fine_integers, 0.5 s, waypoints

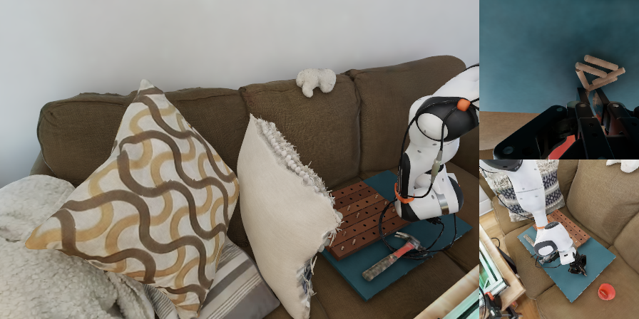R 422 -329 61, 11 -57 -82, 98 18 1, 13. Camera 1 733 880, 70 -37 -60, -43 -90 5
42227,-32940,6088,16800,20048,-5289,1319

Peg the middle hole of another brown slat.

42218,-31867,6089,16701,20195,-5283,1296
